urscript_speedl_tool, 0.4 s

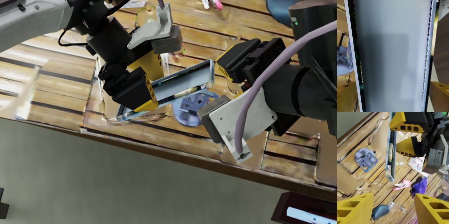R 163 537 191, -38 86 35, -57 -51 64, 44. L 68 670 222, 68 49 -54, -18 -61 -77, 76. Camera 846, 13 96 26, 99 -13 0

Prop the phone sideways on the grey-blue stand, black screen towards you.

speedl(in_tool([-0.001, 0.000, 0.000, 0.00, 0.00, -0.01]), a=5) # right
rq_move(133) # right
speedl(in_tool([-0.001, -0.002, 0.000, 0.00, 0.00, 0.00]), a=5) # left
rq_move(162) # left
